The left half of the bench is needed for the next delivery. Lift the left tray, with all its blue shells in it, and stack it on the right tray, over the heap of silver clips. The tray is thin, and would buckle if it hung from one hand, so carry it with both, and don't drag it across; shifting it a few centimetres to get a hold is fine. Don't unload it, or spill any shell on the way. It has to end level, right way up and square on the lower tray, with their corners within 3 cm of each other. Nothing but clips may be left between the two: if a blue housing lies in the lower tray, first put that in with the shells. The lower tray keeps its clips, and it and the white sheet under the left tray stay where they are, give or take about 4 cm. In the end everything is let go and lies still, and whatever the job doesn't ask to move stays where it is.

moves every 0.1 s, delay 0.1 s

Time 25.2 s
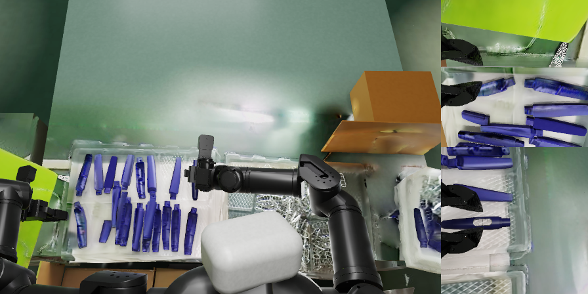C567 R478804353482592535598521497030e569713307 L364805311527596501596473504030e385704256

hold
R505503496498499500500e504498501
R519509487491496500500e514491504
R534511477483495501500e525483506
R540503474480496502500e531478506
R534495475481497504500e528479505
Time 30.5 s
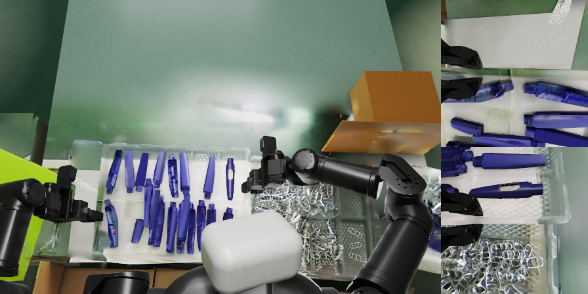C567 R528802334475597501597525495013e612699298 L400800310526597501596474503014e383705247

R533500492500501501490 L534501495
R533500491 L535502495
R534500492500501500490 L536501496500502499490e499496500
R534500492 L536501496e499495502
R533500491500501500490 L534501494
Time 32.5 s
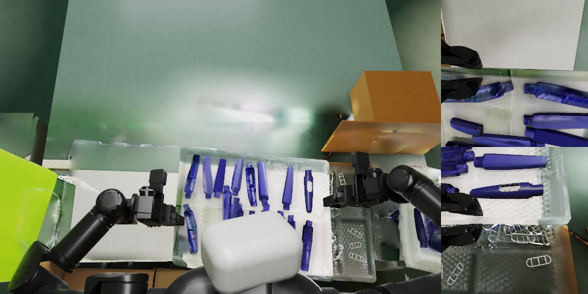C567 R598802321474597503596526490013e640688263 L469801305526597499597474497014e396727253

R536500500 L540499499
R536500501 L540498500e517512516
R537500500 L540499500e516509518
R536500500 L540499499
R536502499 L540501498
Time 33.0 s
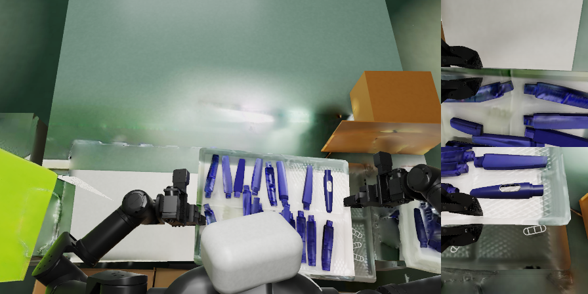C567 R616802321474597503596526490013e641687261 L487801305526597499597474497014e404734259

R536503500 L539502499
R522503500 L525501499e509501515
R518505500 L522503499e505497516
R518507500 L521506499
R520508498 L523506498
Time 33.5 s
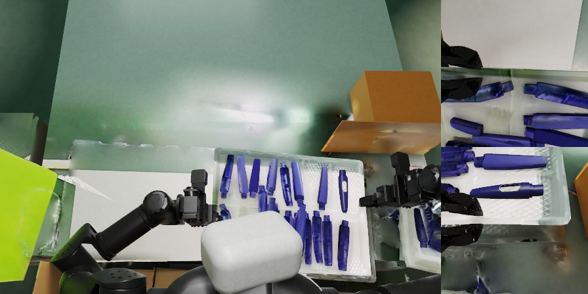C567 R630803322474597504596526490013e640687262 L500802306526596500596474497014e412738265

R512506498 L515504498
R508508500 L511505499e502496511
R506510500 L510507499e500495512
R505510498 L508507499
R505508498 L508506498
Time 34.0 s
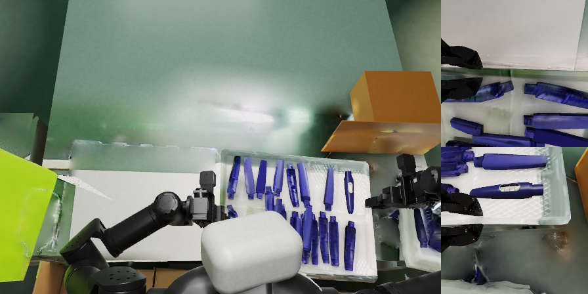C567 R635807321474597504596526490013e639689264 L506806305526596500596474497014e415739269

R503505499 L507503499
R501505499 L505503499
R500506500 L503504499e498494507
R500507499 L503505499e497493508
R499507499 L502505499
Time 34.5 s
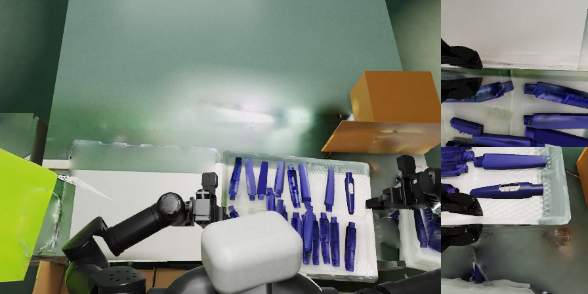C567 R636809322475597504596526490013e639690266 L507808305526596500596474497014e415738270

R500506499 L503505499
R500504499 L503502499
R500503499 L503501499
R499502499 L503501499
R499502499 L503501498
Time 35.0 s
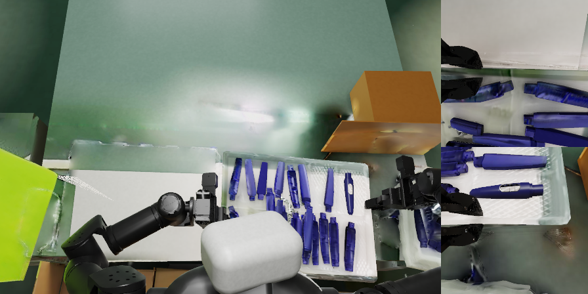C567 R636811321474597503596526490013e638690266 L507809306526596500596474497014e415738271

R499502499 L502501498
L502501499
L502501499
L502501499
L502501498
L502501498
L502501499
L502501499
L502501499
R500501499499500500515 L502501499500501500515
R500501499499500500515 L502501499500500500515
R499501499500500500513 L502501498500500499512
R501499499500501500506 L502499498500500499505
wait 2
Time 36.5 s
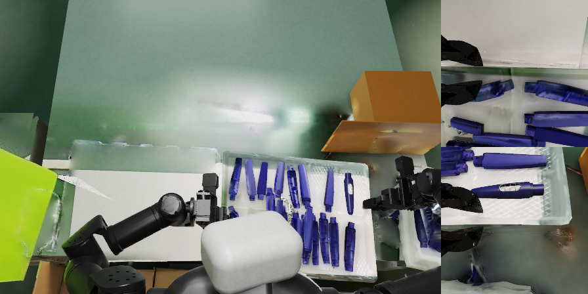C567 R636811321475597503596526489026e638690266 L508810305527596500596473497027e415738271

hold
hold
R500490500 L500490500
R500480501 L500480500
R500462503 L501462502
R499449504 L501449503
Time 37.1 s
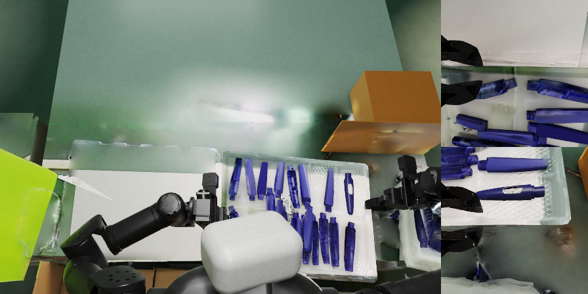C567 R636806320475597502596525489026e639689265 L508804304526596499596474497027e414737271

R500465506 L502465505e494488512
R499487507 L501488504e496492508
hold
hold
hold
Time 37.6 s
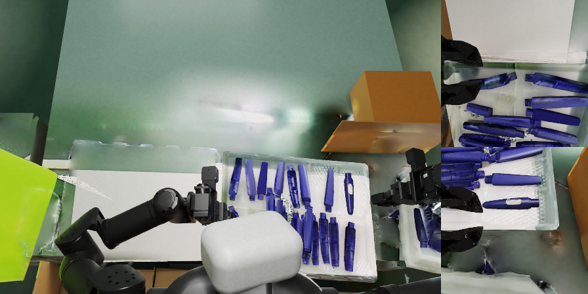C567 R636795321474597503596526489026e641685261 L508793305527596500596473497027e413734274

hold
hold
hold
hold
hold
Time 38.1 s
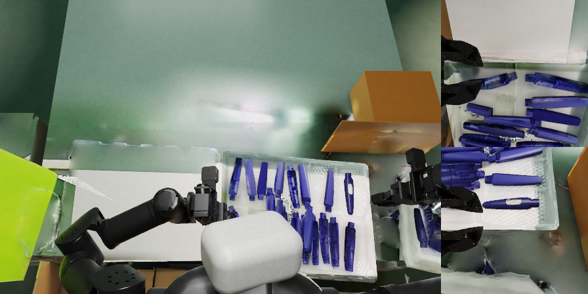C567 R636795321474597503596526489026e641685261 L508793305527596500596473497027e413734274

hold
hold
hold
hold
hold
